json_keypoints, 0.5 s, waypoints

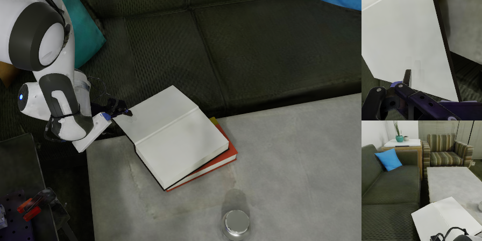R 410 402 56, 67 1 -74, -74 -1 -67, 89. Camera 315 -312 1093, 21 52 -83, 92 -38 0
{"arm": {"points": [330.0, 400.6, 145.3, 450.8, 401.9, 92.7, 369.9, 401.2, 19.7]}}

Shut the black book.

{"arm": {"points": [368.7, 398.3, 141.7, 489.7, 398.6, 89.5, 408.9, 398.8, 16.2]}}
